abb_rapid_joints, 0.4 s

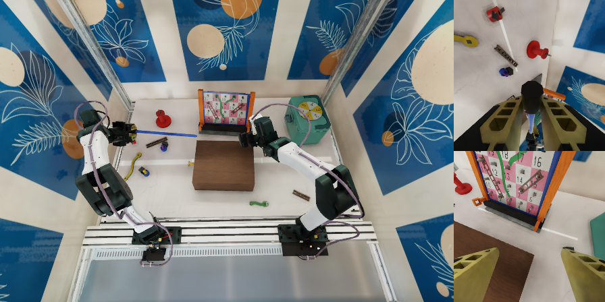R joints 29 91 62 -12 8 6, 402 -112 165, 71 23 -66, 31 -95 1, 89. L joints 29 97 81 -44 37 -58, 405 409 201, 64 -33 -70, 72 -8 69, 22. Camera -146 7 973, 50 0 -87, -2 -100 -1
T_ROB_R: MoveAbsJ [29.0,90.7,61.9,-12.3,7.7,6.5], vmax, fine, tool0;
T_ROB_R: g_MoveTo 89.1;
T_ROB_L: MoveAbsJ [29.0,97.0,81.1,-44.4,37.1,-57.7], vmax, fine, tool0;
T_ROB_L: g_MoveTo 21.5;

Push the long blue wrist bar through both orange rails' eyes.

T_ROB_R: g_MoveTo 89.6;
T_ROB_L: MoveAbsJ [25.9,104.9,82.5,-23.6,41.0,-65.2], vmax, fine, tool0;
T_ROB_L: g_MoveTo 0.0;
